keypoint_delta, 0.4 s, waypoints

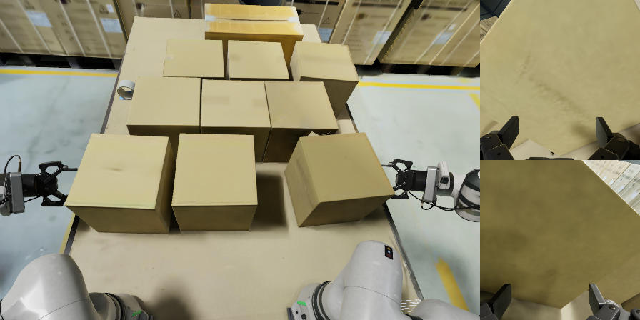R 604 833 483, -90 33 28, 2 -60 80, 89. L -497 832 414, 91 31 28, 0 67 -74, 89. Camera 971, 6 84 54, 100 -8 0

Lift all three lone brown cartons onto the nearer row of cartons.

R488497509502500491492496488 L500501500500499500500499500
